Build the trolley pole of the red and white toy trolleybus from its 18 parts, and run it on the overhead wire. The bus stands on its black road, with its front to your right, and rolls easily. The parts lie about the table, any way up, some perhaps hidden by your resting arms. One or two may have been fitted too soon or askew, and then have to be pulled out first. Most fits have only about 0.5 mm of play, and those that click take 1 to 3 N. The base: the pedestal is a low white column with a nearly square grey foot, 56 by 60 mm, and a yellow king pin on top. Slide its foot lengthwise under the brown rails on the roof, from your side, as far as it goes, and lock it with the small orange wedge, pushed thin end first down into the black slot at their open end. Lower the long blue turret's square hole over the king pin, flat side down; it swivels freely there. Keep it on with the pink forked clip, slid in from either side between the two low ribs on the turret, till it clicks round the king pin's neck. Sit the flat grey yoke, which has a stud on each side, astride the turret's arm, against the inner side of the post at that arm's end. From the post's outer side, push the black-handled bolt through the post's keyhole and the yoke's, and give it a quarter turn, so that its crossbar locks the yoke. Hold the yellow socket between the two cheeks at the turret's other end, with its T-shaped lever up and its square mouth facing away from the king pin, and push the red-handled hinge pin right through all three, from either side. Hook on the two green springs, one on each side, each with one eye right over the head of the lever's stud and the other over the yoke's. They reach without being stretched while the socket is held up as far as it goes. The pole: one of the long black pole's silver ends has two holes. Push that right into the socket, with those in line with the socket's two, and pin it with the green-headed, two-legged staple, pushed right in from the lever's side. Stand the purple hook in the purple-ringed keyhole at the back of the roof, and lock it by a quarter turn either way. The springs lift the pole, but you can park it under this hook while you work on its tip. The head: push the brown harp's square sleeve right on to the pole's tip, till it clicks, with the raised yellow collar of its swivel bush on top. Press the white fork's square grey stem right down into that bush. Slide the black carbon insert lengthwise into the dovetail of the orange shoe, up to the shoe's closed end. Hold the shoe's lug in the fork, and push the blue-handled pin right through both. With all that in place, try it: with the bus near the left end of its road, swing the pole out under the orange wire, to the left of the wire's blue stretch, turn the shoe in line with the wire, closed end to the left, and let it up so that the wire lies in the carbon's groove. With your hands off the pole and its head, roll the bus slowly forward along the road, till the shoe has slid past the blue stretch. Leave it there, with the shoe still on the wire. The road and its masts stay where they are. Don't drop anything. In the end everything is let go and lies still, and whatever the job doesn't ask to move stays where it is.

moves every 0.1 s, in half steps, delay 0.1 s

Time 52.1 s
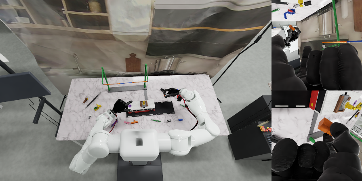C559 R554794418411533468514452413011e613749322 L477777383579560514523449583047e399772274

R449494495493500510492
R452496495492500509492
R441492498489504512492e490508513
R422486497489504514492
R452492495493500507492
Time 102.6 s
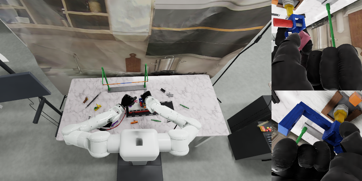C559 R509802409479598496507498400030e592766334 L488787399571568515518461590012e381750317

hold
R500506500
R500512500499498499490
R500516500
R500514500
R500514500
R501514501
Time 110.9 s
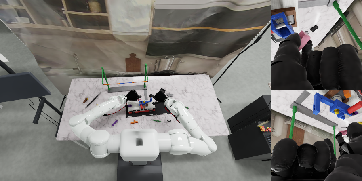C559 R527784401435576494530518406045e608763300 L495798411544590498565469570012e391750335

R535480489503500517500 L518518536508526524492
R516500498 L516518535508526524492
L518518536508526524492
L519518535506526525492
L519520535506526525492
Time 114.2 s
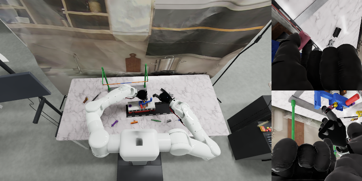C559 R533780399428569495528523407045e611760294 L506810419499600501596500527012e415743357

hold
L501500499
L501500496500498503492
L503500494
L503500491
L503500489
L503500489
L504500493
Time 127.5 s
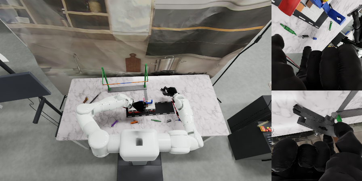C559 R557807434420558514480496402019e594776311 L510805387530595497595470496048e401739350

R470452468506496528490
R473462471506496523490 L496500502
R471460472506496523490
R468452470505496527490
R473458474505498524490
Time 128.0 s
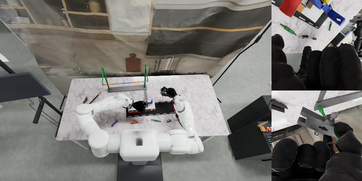C559 R550795427409538514484497401019e593777304 L509805387530595497595470497048e400739350

R473460471506498523490
R467452468506496528490
R473460474505496524490
R474460472506496523490
R470452468508496527490
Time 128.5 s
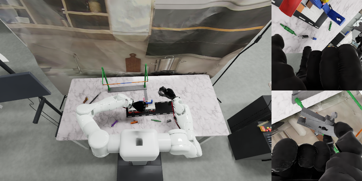C559 R543783421402517513487499401019e590780298 L509805387530595497595470497048e400740350

R473458474506498523490
R473458474505498524490
R468450470506496528490
R473460474505496524490
R471472475502496524490
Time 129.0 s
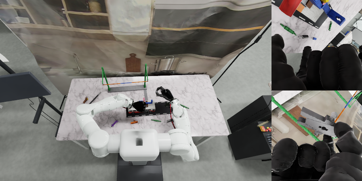C559 R536771414401493510490502401019e585782293 L509805387530595497595470497048e400740350

R465478472503494528490
R461510477502490530490
R464540485498486528490
R474566498493486521490
R479574502493488516490
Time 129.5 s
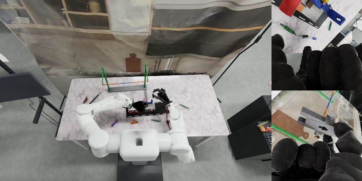C559 R528771409405470502497502400019e578785291 L509805387530595497595470497048e400740350

R482574505492488511490
R487546502493492507490
R492536503497496506490
R490536502499494507490
R490542502494494506490
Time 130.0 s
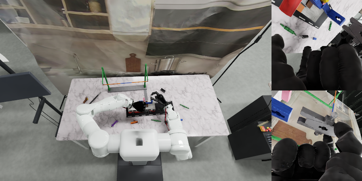C559 R526784409408462496505498400019e575787296 L509805387530595497595470497048e400740350

R492532500496496504490
R492526500
R494520500
R496518499
R496518499
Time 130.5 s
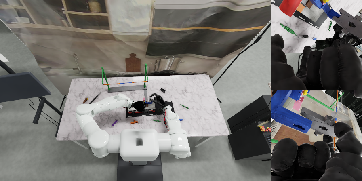C559 R525791410409459495507496400019e574787299 L509805387530595497595470497048e400740350

R496518499
R496518499
R494514497499498501490
R494508497
R496504499
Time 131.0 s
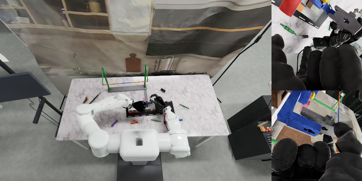C559 R525794410409459495507496400019e573787300 L509805387530595497595470497048e400740350

R496502499
R494502497
R496502499
hold
hold
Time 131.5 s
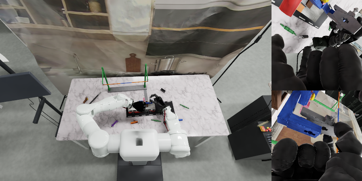C559 R525794410409459495508496400019e573787300 L509805387530595497595470497048e400740350

hold
hold
R500502500497496500490
R503506500493492499490
R504506501494494497490
R503502503
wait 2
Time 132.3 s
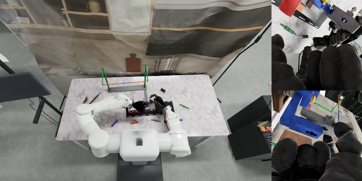C559 R525795410409459492511493401019e574787301 L509805387530595497595470497048e400740350

hold
hold
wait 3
R500506500
R500510500501500499490
R500512500
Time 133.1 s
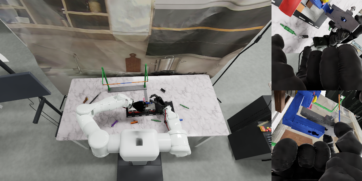C559 R525796410409459492511493401019e574787301 L509805387530595497595470497048e400740350

R500512500
R501510499
R501510499
R501508499
R503506500
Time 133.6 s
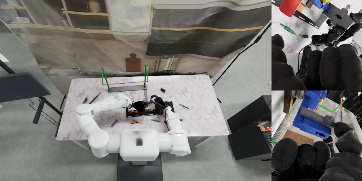C559 R526799410409460492511493401019e574787303 L509805387530595497595470497048e400740350

hold
hold
hold
hold
R501500501502498504490
R504500501500496506490
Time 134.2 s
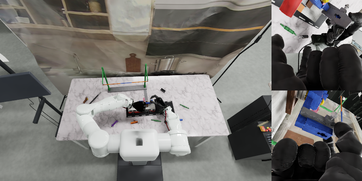C559 R526800410409459492512494401019e574787303 L509805387530595497595470497048e400740350

hold
hold
hold
hold
R501500499501498501519
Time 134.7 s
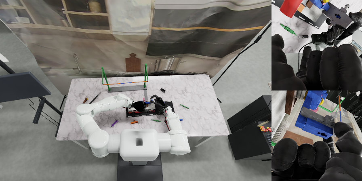C559 R526800410410458491513493401019e574787304 L509805387530595497595470497048e400740350

R501500499500498500519
R501500501500500500512
hold
hold
hold
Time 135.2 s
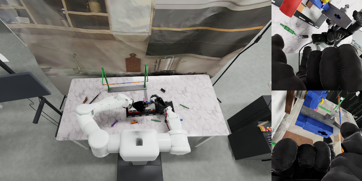C559 R527800410410457490514494401032e575787305 L509805387530595497595470497048e400740350

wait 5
R506480500
R513462501
R524466495503500491500
R528480488503500486500
R534506479505498477500
R538524472508496469500
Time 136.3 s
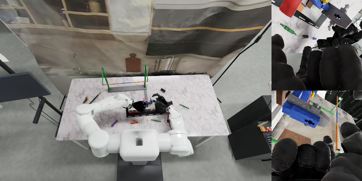C559 R531794409408464489514495401032e579785301 L509805387530595497595470497048e400740350

R542534468506496465500
R542536465506498465500
R543536464508498466505
R543536464508496466505
R543536467508496463500
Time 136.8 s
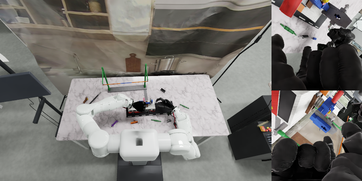C559 R540803400401495484517496401035e588781295 L509805387530595497595470497048e400740350

R543536467508496463500
R543534467508496466500
R542534465508496466500
R540534467508496466500
R540534467508496466500
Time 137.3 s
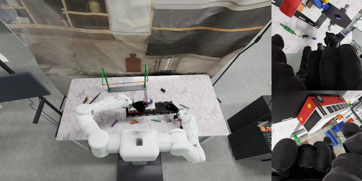C559 R550813391406528480520497402036e594776289 L509805387530595497595470497048e400740350

R542534465509498464505e528472468
R542534465509498464505e532466467
R540536464506496465500
R539536465506496465500
R538530470506496467500
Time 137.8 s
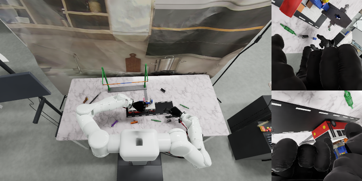C559 R560823382421558480523498403040e599771281 L509805387530595497595470497048e400740350

R531524474505498474500e526466478
R525520480504498479500e531462485
R511514483501496487500
R508512486501498490500
R513512490503498489500
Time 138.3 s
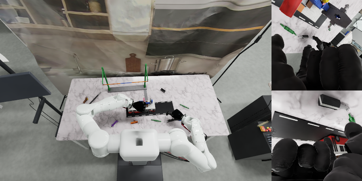C559 R566829377434573481525497403040e603765277 L509805387530595497595470497048e400740350

R514510491503500489500e518478495
R513506493504500490500e520476497
R507510487501498490500
R507510487500498492500
R508508491503498491500
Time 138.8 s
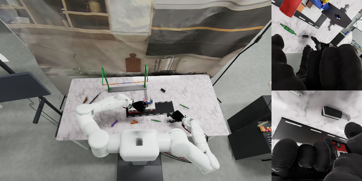C559 R569832375441579482525496403040e605762275 L509805387530595497595470497048e400740350

R510506496501500493500
R504502498
hold
R503498503
R503498503
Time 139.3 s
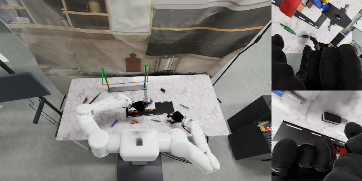C559 R570833374444581482525496403040e605762275 L509805387530595497595470497048e400740350

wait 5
R492508511503498500496
R486516523
R481520529503500503491
R478522529502500504492
R486520517
R493516504
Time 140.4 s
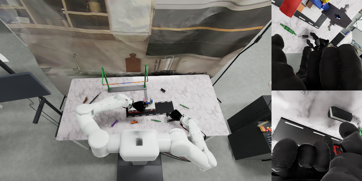C559 R567836380443581483526498403030e603766279 L509805387530595497595470497048e400740350

R496516499
R496516499
R497510494
R500508489e507492498
R501508484e510490496
